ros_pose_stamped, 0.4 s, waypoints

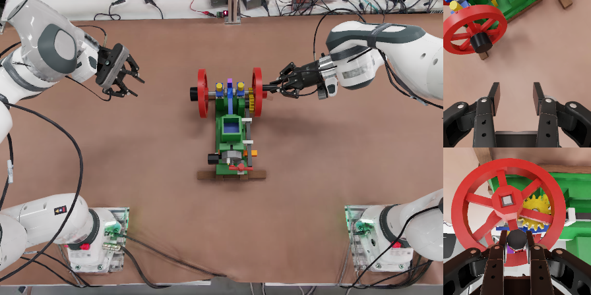R 477 -141 195, 2 82 -57, -100 0 -4, 24. L 423 320 300, -1 -42 -91, -86 47 -21, 43. Camera -47 30 1042, 33 2 -94, -1 -100 -3
right_pose: {position: {x: 0.4767, y: -0.1408, z: 0.1952}, orientation: {x: -0.631, y: 0.621, z: 0.316, w: 0.341}}
right_gripper: {position: 0.0241}
left_pose: {position: {x: 0.4228, y: 0.3200, z: 0.3003}, orientation: {x: 0.480, y: -0.850, z: 0.187, w: 0.109}}
left_gripper: {position: 0.0432}

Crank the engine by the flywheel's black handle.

right_pose: {position: {x: 0.5469, y: -0.1410, z: 0.1656}, orientation: {x: -0.626, y: 0.625, z: 0.330, w: 0.331}}
right_gripper: {position: 0.0003}
left_pose: {position: {x: 0.4228, y: 0.3201, z: 0.3003}, orientation: {x: 0.480, y: -0.850, z: 0.186, w: 0.109}}
left_gripper: {position: 0.0431}
